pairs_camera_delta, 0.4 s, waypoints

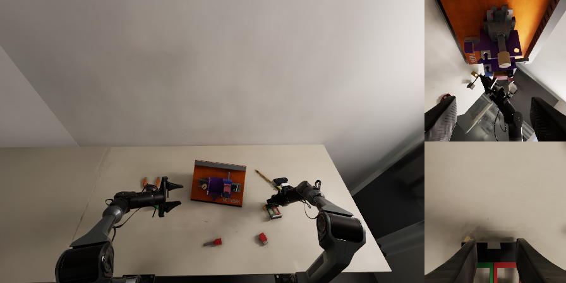R 303 301 925, -35 47 81, 92 -1 40, 36. L -144 225 790, 81 4 59, 12 -99 -10, 67. Camera 926, 2 -67 -74

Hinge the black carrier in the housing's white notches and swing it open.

R: position x=-3 y=+8 z=+3 rotation rx=-1.7 ry=-0.2 rz=+1.1 grip=-1 | L: position x=+0 y=+0 z=+0 grip=+1
